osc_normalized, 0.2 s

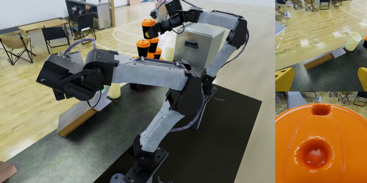R 359 -173 358, 85 22 -47, 26 -97 1, 64. L 258 379 343, 83 -34 -45, -37 -93 1, 93. Camera -196 606 663, 51 -61 -61, -77 -64 0

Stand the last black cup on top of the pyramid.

[0.075, -0.219, 0.003, 0.000, 0.004, -0.084, -0.33, 0.000, 0.000, 0.000, 0.000, 0.000, 0.000, -1.00]
